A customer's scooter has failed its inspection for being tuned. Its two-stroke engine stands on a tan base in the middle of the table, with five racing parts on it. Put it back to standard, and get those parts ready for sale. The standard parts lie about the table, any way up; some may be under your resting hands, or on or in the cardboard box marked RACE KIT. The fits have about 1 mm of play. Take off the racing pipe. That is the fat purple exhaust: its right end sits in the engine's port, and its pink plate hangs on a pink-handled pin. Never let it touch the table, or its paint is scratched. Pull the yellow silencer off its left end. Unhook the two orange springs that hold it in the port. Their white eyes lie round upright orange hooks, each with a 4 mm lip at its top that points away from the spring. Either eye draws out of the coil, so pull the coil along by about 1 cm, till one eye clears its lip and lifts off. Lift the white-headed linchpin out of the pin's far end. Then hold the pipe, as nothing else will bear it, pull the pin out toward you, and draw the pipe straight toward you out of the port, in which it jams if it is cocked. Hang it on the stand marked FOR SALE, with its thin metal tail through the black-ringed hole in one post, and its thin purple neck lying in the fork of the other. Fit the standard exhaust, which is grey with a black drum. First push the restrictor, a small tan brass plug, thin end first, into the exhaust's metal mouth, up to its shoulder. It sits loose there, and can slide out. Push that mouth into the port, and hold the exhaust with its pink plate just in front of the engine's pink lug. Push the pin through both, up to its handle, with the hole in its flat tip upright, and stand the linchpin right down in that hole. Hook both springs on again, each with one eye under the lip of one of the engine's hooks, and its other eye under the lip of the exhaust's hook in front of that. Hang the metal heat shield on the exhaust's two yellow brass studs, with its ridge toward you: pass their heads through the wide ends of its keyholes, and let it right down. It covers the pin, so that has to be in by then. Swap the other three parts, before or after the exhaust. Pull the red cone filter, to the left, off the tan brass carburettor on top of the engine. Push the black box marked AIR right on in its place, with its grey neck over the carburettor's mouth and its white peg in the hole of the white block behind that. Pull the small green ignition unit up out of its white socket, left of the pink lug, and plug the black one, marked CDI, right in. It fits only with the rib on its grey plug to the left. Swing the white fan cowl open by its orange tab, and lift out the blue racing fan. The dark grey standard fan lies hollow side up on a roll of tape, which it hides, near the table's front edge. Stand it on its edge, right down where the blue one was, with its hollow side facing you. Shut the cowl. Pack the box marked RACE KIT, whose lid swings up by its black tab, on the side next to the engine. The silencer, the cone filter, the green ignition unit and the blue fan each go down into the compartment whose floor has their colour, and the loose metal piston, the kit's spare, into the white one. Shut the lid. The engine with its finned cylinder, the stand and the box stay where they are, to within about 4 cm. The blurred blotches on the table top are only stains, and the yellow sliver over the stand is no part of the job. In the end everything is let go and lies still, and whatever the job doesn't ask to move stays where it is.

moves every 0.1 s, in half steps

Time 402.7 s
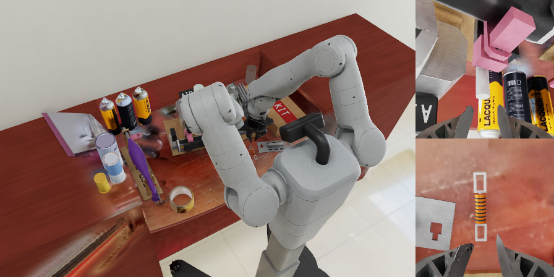C549 R542780483499600501403499474024e585651458 L475748484449567554429502430024e493644398

R513538477e487514509
R502510494
hold
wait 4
R498512500
R498524500
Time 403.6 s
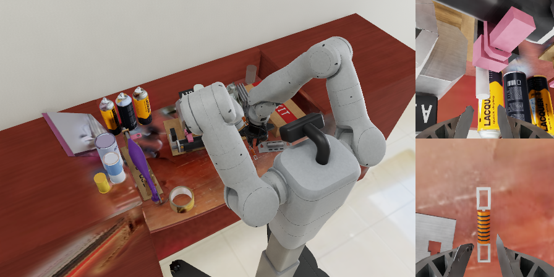C549 R543785481500600501404500473024e583653460 L475748484449567554429502430024e493644398

R500530500
R502530500500498500500
R500524500
R500524500
R500526502
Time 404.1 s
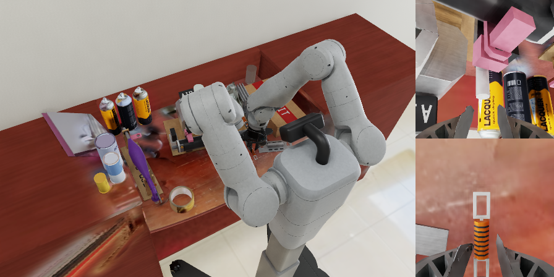C549 R543792481499600501404500472024e580657463 L475748484449567554429502430024e493644398

R502526502
R502518502
R502510502
R500504502500500500475
R500502502500500500475
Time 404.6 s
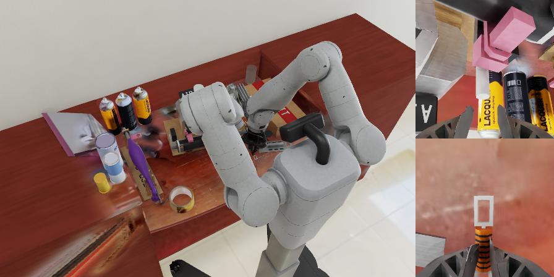C549 R543795481500600500404500472011e579659464 L475748484449567554429502430024e493644398

R500500502500500500489
R500500502500500500489
R500500502500500500489
R502480500
R502460500
R500450500
R498454498
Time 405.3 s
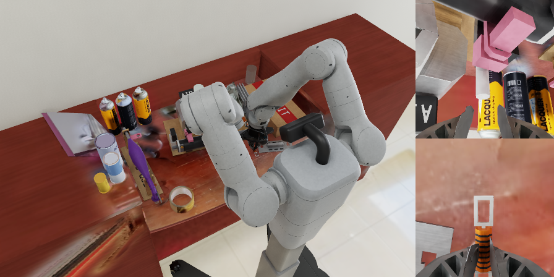C549 R544788481500600500404500472012e582655461 L475748484449567554429502430024e493644398

R507452482504502502490
R514448469506502502490
R523436455508500502490
R525430451510500505490
R516454469506500502490
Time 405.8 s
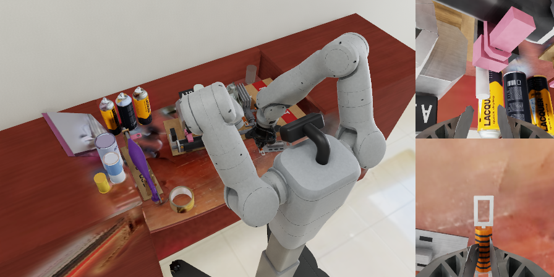C549 R548775472498600506404500473012e590644450 L475748484449567554429502430024e493644398

R505484490
hold
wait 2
R493490520502498502490e512500507
R482472571508496506490e530506526
R480454635513498511490e551514547
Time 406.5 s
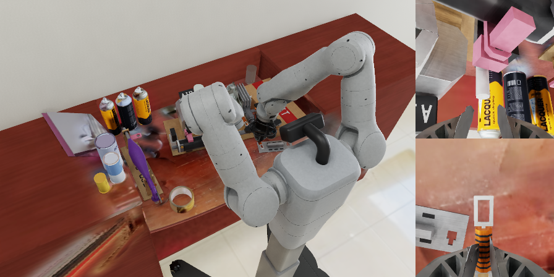C549 R546770481495599510405498470012e594644452 L475748484449567554429502430024e493644398

R501448676518502507490e561524558
R527454674518506503490e557526554
R531470620512506501490e540520537
R517488551504504500490e517510515
R503500510
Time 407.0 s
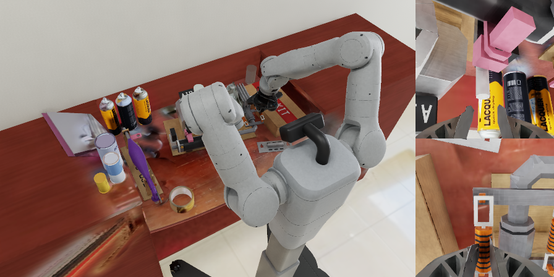C549 R550762510494598520404500472012e604648461 L475748484449567554429502430024e493644398

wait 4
R502502500
R502504500
R502506500
R502508500
R500506500
R500506500
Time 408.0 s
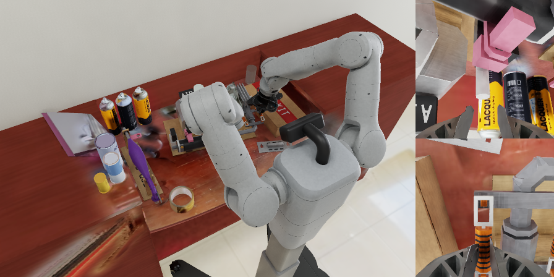C549 R550764510494598520404499472012e604648462 L475748484449567554429502430024e493644398

R500506500
R500506500
R502506500
R502506500
R500508500
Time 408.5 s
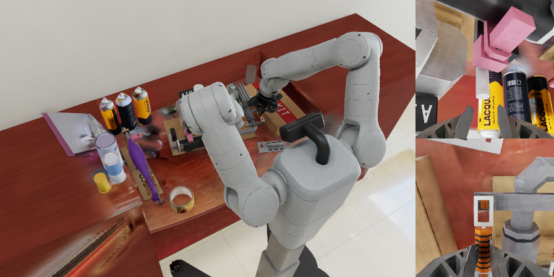C549 R550765510494598520404499472012e604649462 L475748484449567554429502430024e493644398

R500508500
R500506500
R500506500
R500506500
R502506500
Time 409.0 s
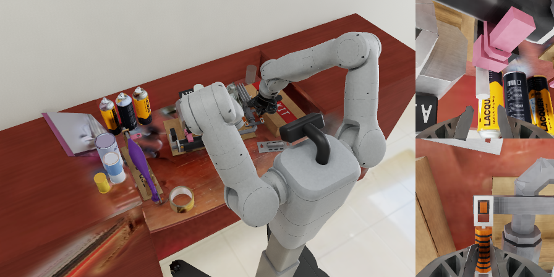C549 R550766510493598520404499472012e603649463 L475748484449567554429502430024e493644398

R502506500
R500504502
R500502504
R498500506
R498500504
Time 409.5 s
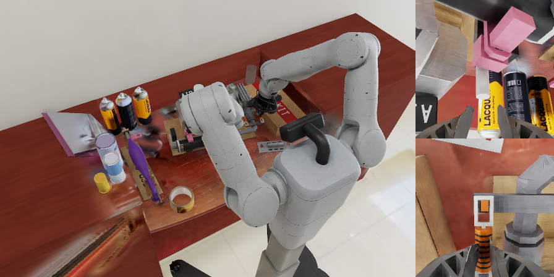C549 R550767511494598520404499472011e603650464 L475748484449567554429502430024e493644398

R498502506
R498500506
R498500506
R500500506
R500500506
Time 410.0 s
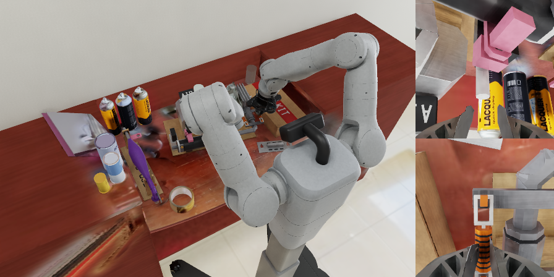C549 R550767512493598520404499472012e603651464 L475748484449567554429502430024e493644398

R500498508
R498498508
R498500508
R500500508
R500500508
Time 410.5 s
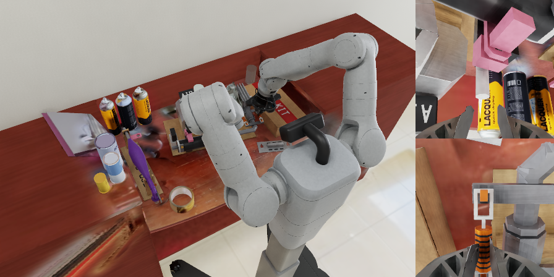C549 R549767513494598519404499472012e602651465 L475748484449567554429502430024e493644398

R499498510
R497498510
R497498510
R500500508
R500502508496500498490
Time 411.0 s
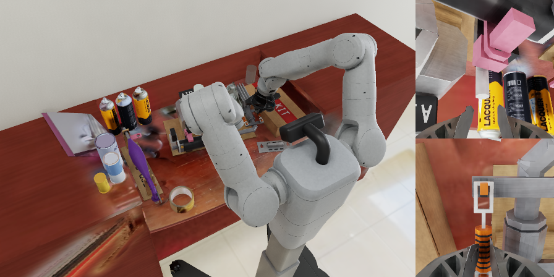C549 R549767514494598518404499472012e602652465 L475748484449567554429502430024e493644398

R500504506492500496490
R500504508490502495490
R500504506490502497490
R500504506490500497490
R500504504492500498490
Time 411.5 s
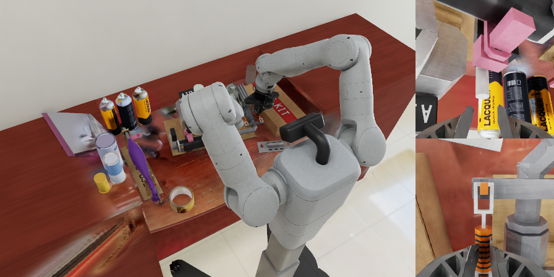C549 R549769514497600508404499472011e600655468 L475748484449567554429502430024e493644398

R500504506492500498490
R500504506490500495490
R500502506492502496490
R500500504
R500500500
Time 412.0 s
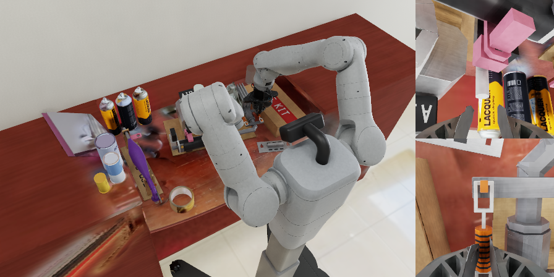C549 R549769515499600502404500473011e598657470 L475748484449567554429502430024e493644398

R502500498
R502500496
hold
R502500496
R502500496e512500503
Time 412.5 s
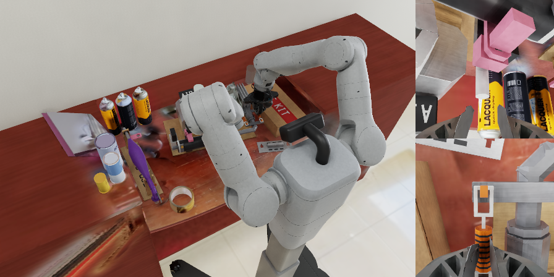C549 R549769514499600502404500473012e598657470 L475748484449567554429502430024e493644398

R502500494e512500503
R502500496
R502500496
hold
hold
